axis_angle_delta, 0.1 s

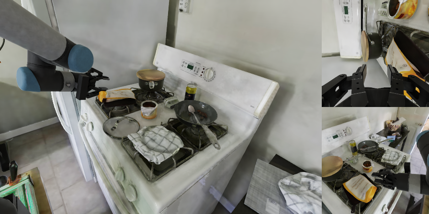R 449 316 173, 91 23 -34, -33 -7 -94, 40. Camera 221 -357 492, 55 64 -54, 78 -62 7

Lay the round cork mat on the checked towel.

position: 10.5 0.3 0.1; rotation: 0.03 -0.18 0.98 12.2; gripper: 4.0
